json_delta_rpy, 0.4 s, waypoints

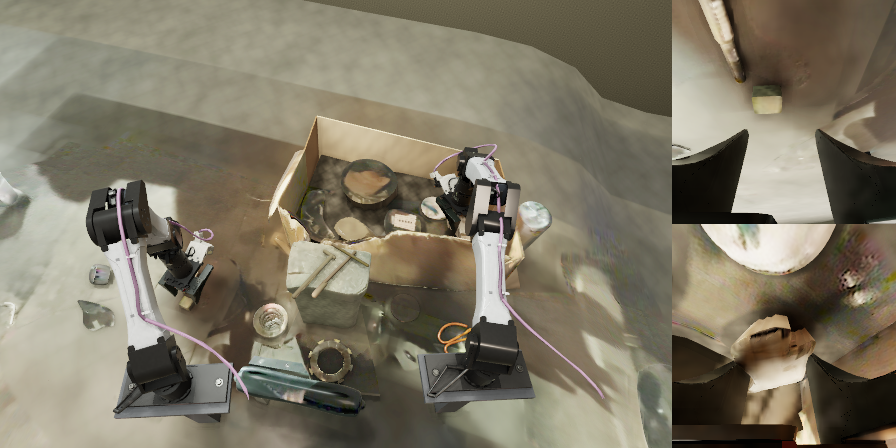R 480 -428 99, -1 1 -100, 42 -91 -1, 55. L 301 408 55, -3 -5 -100, -40 -92 6, 72. Camera -197 -6 1133, 56 -3 -83, -5 -100 0

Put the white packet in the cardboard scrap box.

{"right": {"position": {"x": 0.1, "y": 0.5, "z": -1.2}, "grip": 0.17}, "left": {"position": {"x": 3.0, "y": 14.1, "z": -7.0}, "rotation": {"roll": 2.4, "pitch": -0.7, "yaw": -0.3}, "grip": 0.82}}
